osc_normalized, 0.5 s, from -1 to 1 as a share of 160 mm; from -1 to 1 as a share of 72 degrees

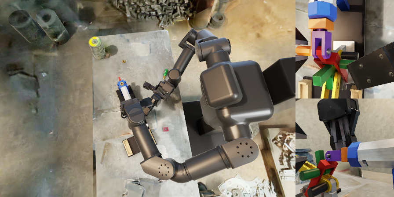R 342 -48 160, 70 72 4, -2 8 -100, 29. L 450 -34 150, 15 7 -99, -30 95 2, 17. Camera 364 209 1220, -4 -31 -95, -99 12 0

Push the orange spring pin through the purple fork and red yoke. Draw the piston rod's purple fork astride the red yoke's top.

[0.000, 0.000, 0.000, 0.000, 0.000, 0.000, 0.46, 0.012, 0.001, 0.003, 0.002, 0.000, 0.007, 0.52]
